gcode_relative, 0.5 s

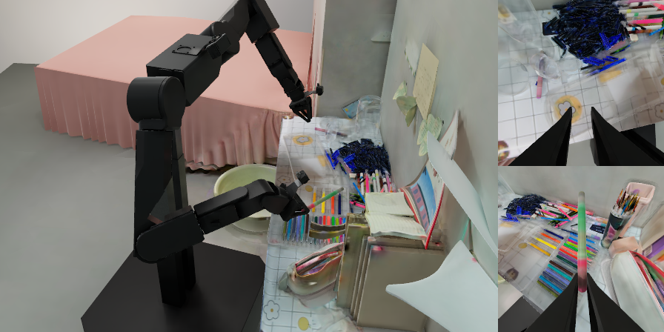R 501 -88 145, 59 55 -59, 65 -76 -5, 12. L 374 493 123, 51 -3 -86, 5 -100 6, 27. Base. Camera 718 -1202 1067, -27 78 -56, 94 33 0

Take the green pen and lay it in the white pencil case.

T1 G91 G1 X2.2 Y-27.0 Z1.9 A-8.5 B-2.8 C1.8 S0.0
T2 G91 G1 X3.5 Y69.9 Z-13.2 A2.9 B0.2 C2.3 S28.0
